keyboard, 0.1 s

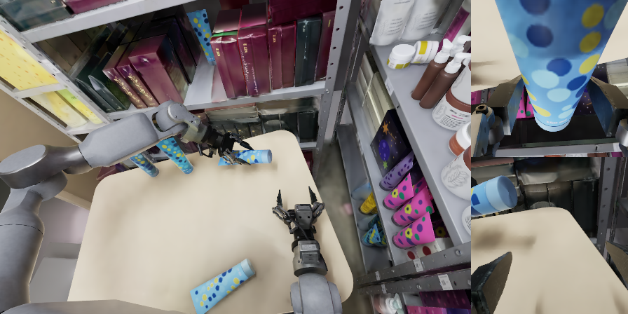R 42 640 272, -1 26 96, 100 -1 1, 88. L -92 630 408, 68 73 -12, 26 -8 96, 57. Camera 728, -19 82 54, 97 23 0

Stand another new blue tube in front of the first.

L> d3 r11 s4 k3 q3 l1 x41
